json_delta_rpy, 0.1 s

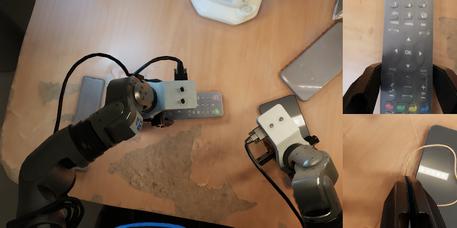R 207 -201 23, 35 24 -91, 56 -83 -1, 1. L 273 -13 20, 1 -42 -91, -100 -5 1, 52. Camera 150 0 861, 13 -2 -99, -1 -100 2

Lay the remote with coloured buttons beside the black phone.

{"right": {"position": {"x": 0.9, "y": 1.6, "z": -0.8}, "rotation": {"roll": -0.2, "pitch": -0.1, "yaw": -2.6}, "grip": 0.00}, "left": {"grip": 0.49}}
